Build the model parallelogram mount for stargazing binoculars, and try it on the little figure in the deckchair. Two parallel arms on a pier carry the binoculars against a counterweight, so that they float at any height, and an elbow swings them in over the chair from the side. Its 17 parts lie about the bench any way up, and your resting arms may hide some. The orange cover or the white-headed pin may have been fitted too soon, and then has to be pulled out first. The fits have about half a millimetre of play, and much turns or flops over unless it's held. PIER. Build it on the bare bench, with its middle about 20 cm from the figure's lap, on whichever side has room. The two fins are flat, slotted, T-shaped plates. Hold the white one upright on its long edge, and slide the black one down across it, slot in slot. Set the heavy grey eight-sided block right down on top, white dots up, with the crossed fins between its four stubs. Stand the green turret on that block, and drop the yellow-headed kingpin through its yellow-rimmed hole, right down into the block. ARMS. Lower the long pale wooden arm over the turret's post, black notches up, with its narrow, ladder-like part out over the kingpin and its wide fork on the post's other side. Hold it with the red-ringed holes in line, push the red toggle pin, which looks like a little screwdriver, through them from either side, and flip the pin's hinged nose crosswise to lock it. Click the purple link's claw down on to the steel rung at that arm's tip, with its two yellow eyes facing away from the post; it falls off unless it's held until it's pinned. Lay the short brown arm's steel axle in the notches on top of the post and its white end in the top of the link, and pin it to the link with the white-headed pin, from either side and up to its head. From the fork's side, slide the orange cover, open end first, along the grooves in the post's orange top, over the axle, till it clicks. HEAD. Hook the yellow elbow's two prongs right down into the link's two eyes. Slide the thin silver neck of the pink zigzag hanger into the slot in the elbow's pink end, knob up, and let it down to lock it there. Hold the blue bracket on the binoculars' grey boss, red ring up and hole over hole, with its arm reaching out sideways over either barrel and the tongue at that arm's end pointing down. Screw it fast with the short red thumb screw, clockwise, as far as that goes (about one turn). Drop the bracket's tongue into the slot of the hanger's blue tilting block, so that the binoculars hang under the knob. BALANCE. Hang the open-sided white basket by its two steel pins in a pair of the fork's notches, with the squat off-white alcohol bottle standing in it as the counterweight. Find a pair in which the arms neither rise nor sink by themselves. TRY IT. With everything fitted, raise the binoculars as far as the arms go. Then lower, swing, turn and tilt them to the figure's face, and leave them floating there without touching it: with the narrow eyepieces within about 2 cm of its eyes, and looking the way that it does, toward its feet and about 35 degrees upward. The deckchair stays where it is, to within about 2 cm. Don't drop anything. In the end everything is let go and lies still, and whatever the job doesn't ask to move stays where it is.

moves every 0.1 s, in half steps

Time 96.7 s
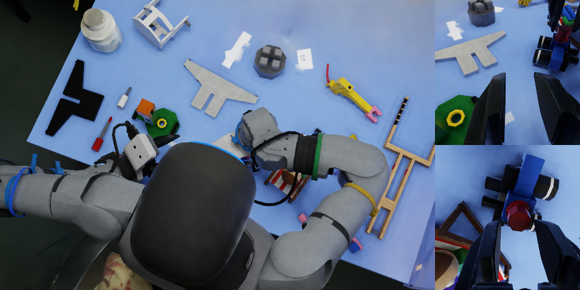C577 R517741303500600498448501586029e554684284 L483734306583529548551499414024e416688278

R492504496501366502500
R494502496500366500500
R498502494500366500500e490460514
R502502495499368498500
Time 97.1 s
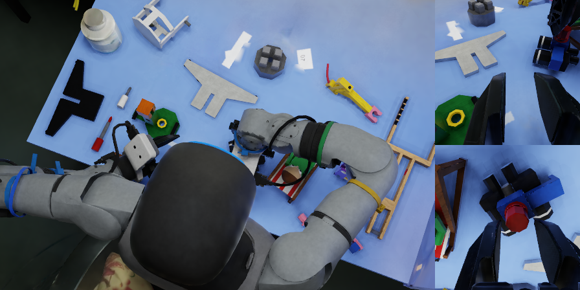C577 R515740303500600500403499523029e554677285 L483734306583529548551499414024e416688278

R504504492497368499500
R504506492497370497500
R508504493499370496500
R511502496499370496500
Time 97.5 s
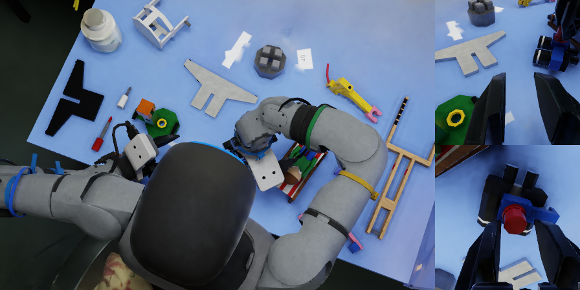C577 R514741302498600499415498447029e550674289 L483734306583529548551499414024e416688278

R511500501501416496500
R513500506502462493500
R506498504501494497500
hold
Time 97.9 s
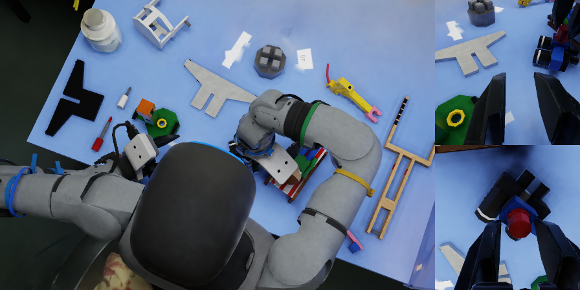C577 R515741302500600500433500426029e548674290 L483734306583529548551499414024e416688278

hold
hold
hold
R501500502500500500470
R500500500500500500470
